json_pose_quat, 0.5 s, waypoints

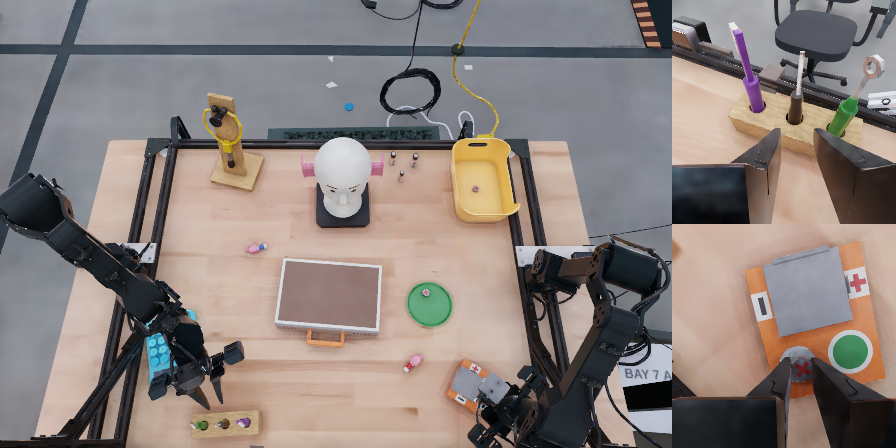R -263 -312 38, 18 19 -97, 71 -71 -1, 15. L -261 234 78, -73 -34 -60, -42 91 -1, 23. Camera -308 -17 1031, 40 2 -91, 1 -100 -1
{"right": {"position": [-0.263, -0.312, 0.038], "rotation": [0.053, -0.917, -0.378, -0.120], "gripper": 0.015}, "left": {"position": [-0.261, 0.234, 0.078], "rotation": [0.438, 0.191, -0.873, 0.099], "gripper": 0.023}}

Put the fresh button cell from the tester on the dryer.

{"right": {"position": [-0.242, -0.281, 0.068], "rotation": [0.044, -0.907, -0.403, -0.111], "gripper": 0.000}, "left": {"position": [-0.262, 0.233, 0.078]}}
